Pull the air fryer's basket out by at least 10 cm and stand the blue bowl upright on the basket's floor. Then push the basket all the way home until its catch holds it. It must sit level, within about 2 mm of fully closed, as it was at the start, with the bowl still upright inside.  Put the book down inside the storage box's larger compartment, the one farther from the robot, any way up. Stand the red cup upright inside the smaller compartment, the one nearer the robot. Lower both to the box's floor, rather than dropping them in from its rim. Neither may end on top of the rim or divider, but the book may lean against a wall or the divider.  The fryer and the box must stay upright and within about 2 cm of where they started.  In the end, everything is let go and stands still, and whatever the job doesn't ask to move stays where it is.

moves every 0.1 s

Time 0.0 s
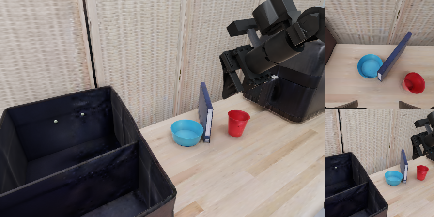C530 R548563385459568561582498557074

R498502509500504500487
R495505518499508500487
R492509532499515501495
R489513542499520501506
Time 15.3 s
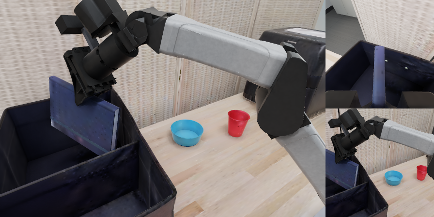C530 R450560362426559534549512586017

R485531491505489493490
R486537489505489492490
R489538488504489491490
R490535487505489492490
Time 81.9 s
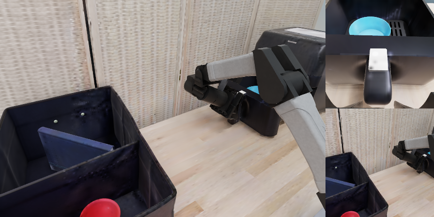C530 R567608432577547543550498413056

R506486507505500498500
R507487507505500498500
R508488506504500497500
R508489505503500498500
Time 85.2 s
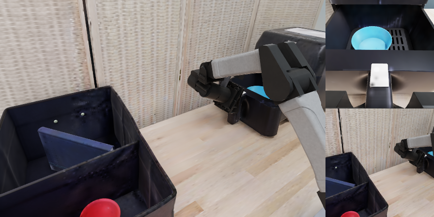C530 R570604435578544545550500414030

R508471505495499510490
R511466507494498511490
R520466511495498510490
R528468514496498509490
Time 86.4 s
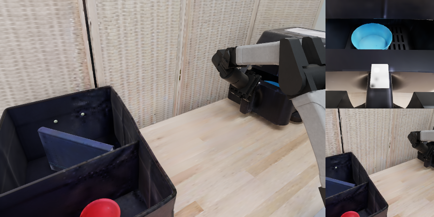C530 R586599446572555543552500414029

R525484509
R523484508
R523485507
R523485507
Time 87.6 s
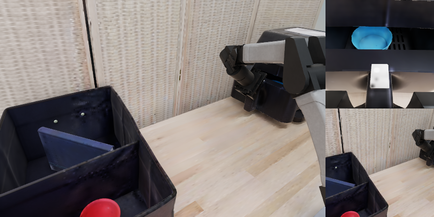C530 R591598449570557544553500415029

R516488504502502498490
R513489503502502498490
R509489501503502498490
R504490500503502497490
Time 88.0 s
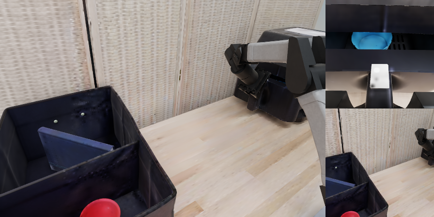C530 R594597450569558543553500415029

R501491499503501497490
R501491499503501497490
R500491499503501497490
R500491499503501497490
R500491499502501498490
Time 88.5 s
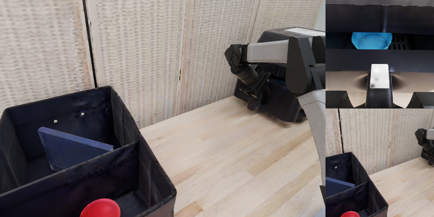C530 R595597450570557543553500415029

R501491499502501498490
R501491499
R501491499
R501491499
R501491499
R501492500502501498532
R500492499502501498532
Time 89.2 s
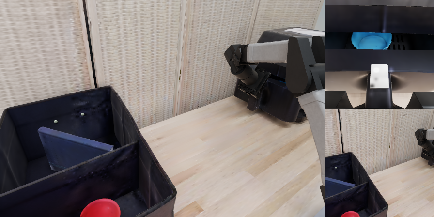C530 R596595450573553543551499414040

R497493498502501497530
R482510498499497504510
R471531496496494506500
R465545494493492507500
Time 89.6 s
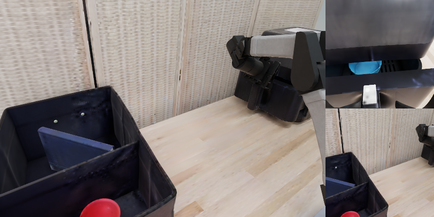C530 R600584449581540543545504411061

R461548493492491507500
R465545495491491509500
R469541498492492510500
R472539498493493510500
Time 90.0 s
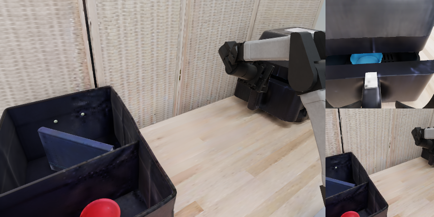C530 R596586447583536544546502411061

R472540497493493510500
R470542496492492510500
R467542497492492510500
R469542497492492510500
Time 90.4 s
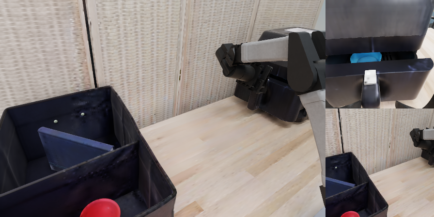C530 R594586445584533544546503411061

R473542499491492511500
R477543499490492512500
R478542500490492512500
R478542500489492512500
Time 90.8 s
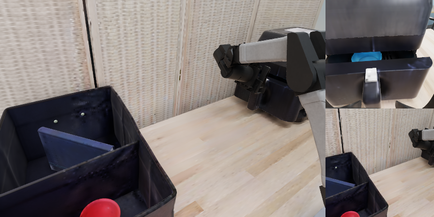C530 R593586445584531544546503411061

R478542500489492512500
R478541501490492512500
R479540501490492512500
R481538500490493511500
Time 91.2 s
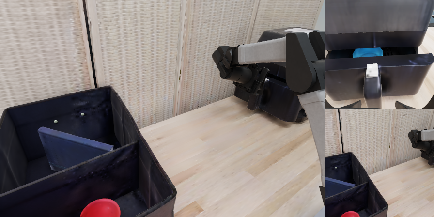C530 R591588445582534545547503412061

R485533501491494510500
R488527501493495509500
R490517501495496508500
R493508501498497507500
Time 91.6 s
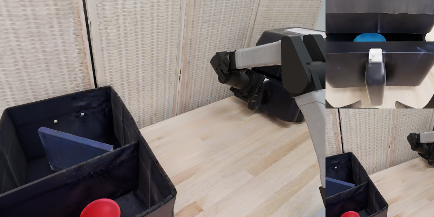C530 R588595445579541545550500413061

R495503501499498505500
R498500501
R500498501
R501497501
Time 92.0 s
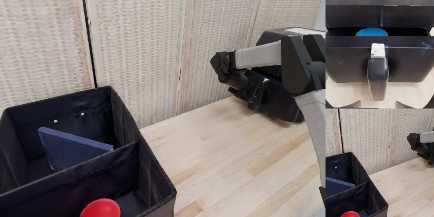C530 R587597445576545546552500414061

R502496501
R502496501
R501496500
R501496500
R501496501
R501496501
R500496500
R501497501501500499460
R501497501501500499460
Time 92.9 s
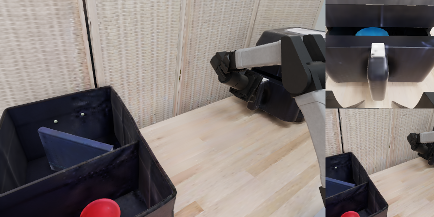C530 R587597445576545546552500414036

R502497501501500499460
R501497501501500499475
R504497503
R507497505
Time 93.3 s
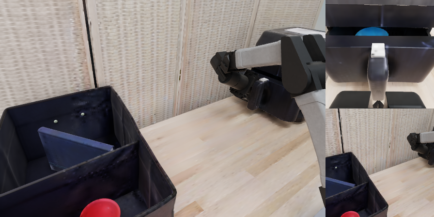C530 R587597445576545546552500415000

R512496508
R518496510
R524496512501502499500
R527496512501502498500
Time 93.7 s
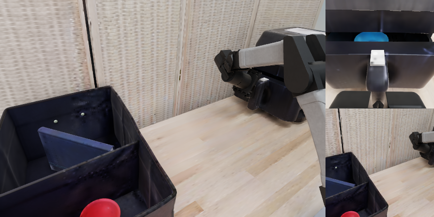C530 R590596447577544546552499414000

R527497514
R533497517502503499500
R539497520503504499500
R543498522503504499500
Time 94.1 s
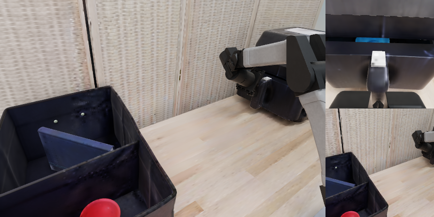C530 R595595450576545547553499415000

R541499522503503499500
R537502521502503499500
R539500515502506496500
R543499509503509494500
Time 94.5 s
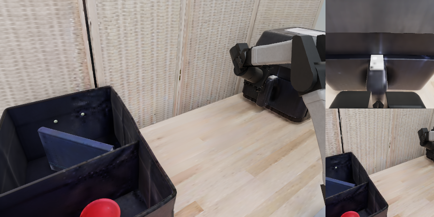C530 R603593454577544546551500414000

R550497503503512492500
R559493501504516489500
R565491500505518488500
R572488499506520487500
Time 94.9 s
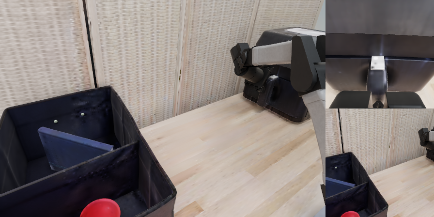C530 R604593454577544546552498415000

R570489498507520488500
R575487498508522487500
R573487498508522487500
R575486496508522487500
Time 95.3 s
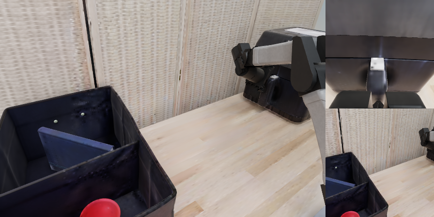C530 R605593454578543546552497414000

R575486496508522487500
R574486496508522487500
R574486496508522487500
R574486496508522487500
R574486496508522487500
R574486496508522487500
R574486496508522487500
R574486496508523487500
R574486496509523487500
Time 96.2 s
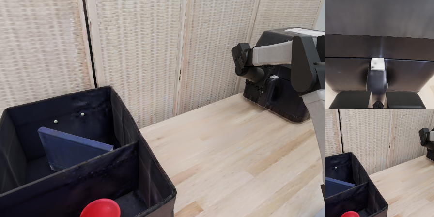C530 R605593454578543546552497415000

R574486496509523487500
R574486496509522487500
R574486496509522487500
R574486496509523487500
R500500500500500500500
hold
R505500500
R507500500
R495498494500502499540
R484497487500502500540
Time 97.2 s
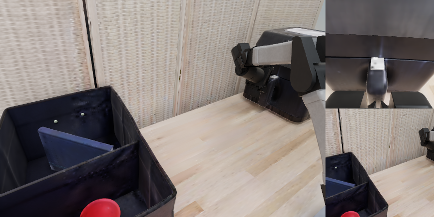C530 R605593454578543545551496414018

R485496488500502499540
R480494486501501499540
R478491486501501499528
R480490485502501499517
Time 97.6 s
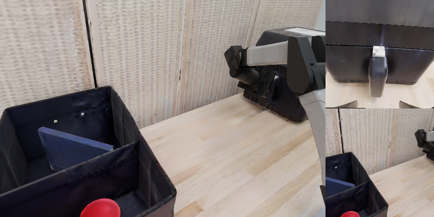C530 R598595451578544544552495415075

R484488485
R488486487502502499500
R492486488502502499500
R494486490502502499500
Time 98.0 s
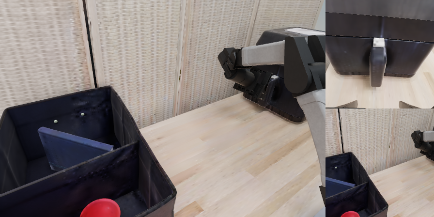C530 R594595447578544544552493415074

R493485492503502500500
R492484493504502500500
R491482494504501500500
R492481496505501500500
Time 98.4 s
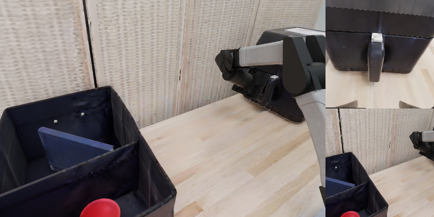C530 R592596445578545543551492414074

R495481498505501500500
R498480500505501499500
R499480501505501499500
R499480501505501499500
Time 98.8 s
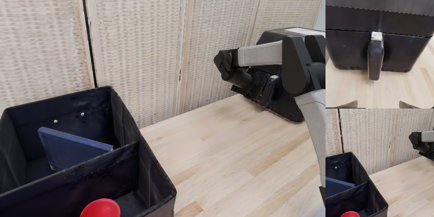C530 R591595444579545543551492414074

R499481502505501500500
R499483502505501500500
R499488501503501500500
R500495500
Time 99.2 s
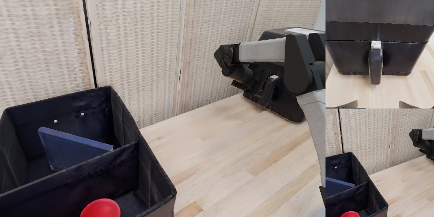C530 R591590445579542544550497413074

hold
R500506499
R500506499
R500505500
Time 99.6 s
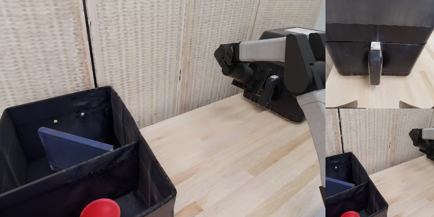C530 R591589445579542544550496413074

R500505500
R500505500
R499505501
R500504501
R500504501
R500504501
R500504501
R500504501
R499504501
R500504500
R500504500
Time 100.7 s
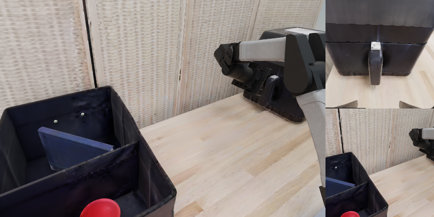C530 R591589445579542544550496413074

R500504500
R500504500
R500503500
hold
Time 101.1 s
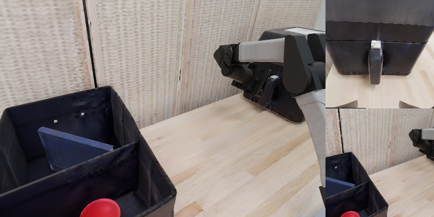C530 R591590445579543543550496413074

done
